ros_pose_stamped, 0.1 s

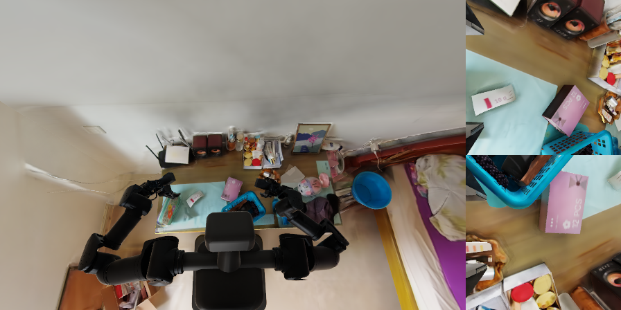R 354 -213 194, 32 31 -89, 92 -33 22, 74. L 357 289 242, 25 -51 -82, -92 -38 -5, 95. Camera 56 -3 1396, 39 -2 -92, -3 -100 1
right_pose: {position: {x: 0.3537, y: -0.2126, z: 0.1943}, orientation: {x: -0.782, y: -0.579, z: -0.228, w: 0.028}}
right_gripper: {position: 0.0736}
left_pose: {position: {x: 0.3574, y: 0.2888, z: 0.2416}, orientation: {x: 0.789, y: -0.537, z: 0.260, w: 0.146}}
left_gripper: {position: 0.0945}

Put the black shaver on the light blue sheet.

right_pose: {position: {x: 0.3354, y: -0.1918, z: 0.1960}, orientation: {x: -0.738, y: -0.646, z: -0.197, w: 0.007}}
right_gripper: {position: 0.0658}
left_pose: {position: {x: 0.3344, y: 0.3060, z: 0.2399}, orientation: {x: 0.757, y: -0.596, z: 0.216, w: 0.159}}
left_gripper: {position: 0.0898}
